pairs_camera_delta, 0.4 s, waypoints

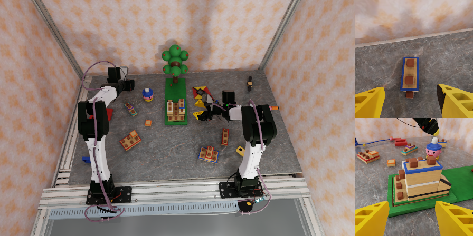R 100 -46 1041, -95 -3 31, 19 -83 52, 55. L -304 -209 1147, 5 -31 95, 100 9 -2, 61. Camera 956, 0 -52 -85

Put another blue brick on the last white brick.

R: position x=+0 y=+0 z=+0 rotation rx=+0.1 ry=-0.3 rz=-0.2 grip=+1 | L: position x=-4 y=-7 z=+12 rotation rx=+0.7 ry=+2.3 rz=+1.7 grip=+1
